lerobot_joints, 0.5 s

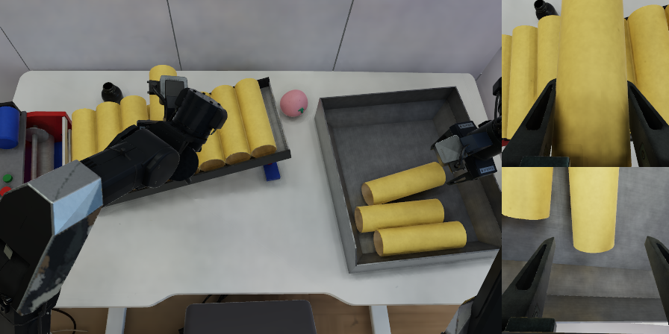R joints -19 135 -110 68 18 -126, 387 -408 119, 9 31 -95, 95 27 18, 75. L joints -37 119 -89 24 40 -24, 425 141 214, 75 26 -62, 12 -96 -26, 54. Camera -7 3 863, 47 -2 -88, -2 -100 1
{"right_j1.pos": -18.6, "right_j2.pos": 135.0, "right_j3.pos": -109.7, "right_j4.pos": 67.8, "right_j5.pos": 18.1, "right_j6.pos": -126.2, "right_grip.pos": 77, "left_j1.pos": -37.2, "left_j2.pos": 119.4, "left_j3.pos": -88.6, "left_j4.pos": 23.7, "left_j5.pos": 40.2, "left_j6.pos": -24.2, "left_grip.pos": 56}

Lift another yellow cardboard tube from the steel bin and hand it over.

{"right_j1.pos": -19.0, "right_j2.pos": 138.4, "right_j3.pos": -115.2, "right_j4.pos": 71.8, "right_j5.pos": 16.9, "right_j6.pos": -127.1, "right_grip.pos": 78, "left_j1.pos": -37.5, "left_j2.pos": 121.9, "left_j3.pos": -94.0, "left_j4.pos": 29.6, "left_j5.pos": 41.9, "left_j6.pos": -29.1, "left_grip.pos": 43}
